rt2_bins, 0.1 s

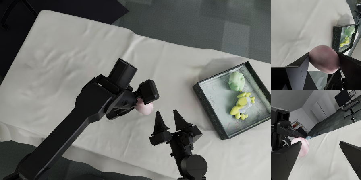R 432 -72 192, 85 52 -4, 39 -68 -62, 86. L 444 23 204, 26 -46 -85, 45 -72 53, 53. Camera 269 -3 844, 32 8 -94, 25 -97 0

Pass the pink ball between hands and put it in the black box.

0 115 134 133 136 124 135 0 124 123 131 130 124 115 220
